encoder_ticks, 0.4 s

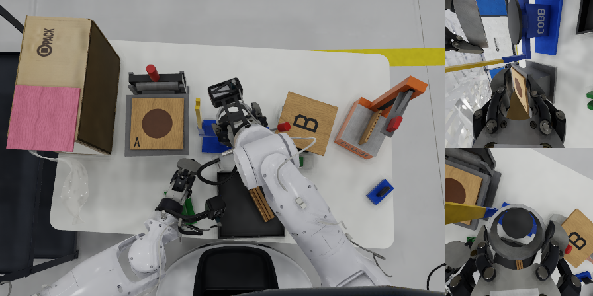R joints -42 -95 56 -87 -85 16 74, 502 5 201, 54 19 -82, 32 -95 -1, 102. L joints 47 -40 -15 -106 133 8 -37, 398 114 146, 84 -37 -39, -38 10 -92, 26. Camera 300 40 983, 17 0 -99, -3 -100 0
1575,971,2689,1062,1076,2226,2895,102,2587,1589,1877,841,3566,2141,1623,26

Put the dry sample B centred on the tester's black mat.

1575,971,2689,1062,1076,2226,2895,61,2586,1504,1900,879,3617,2137,1599,27
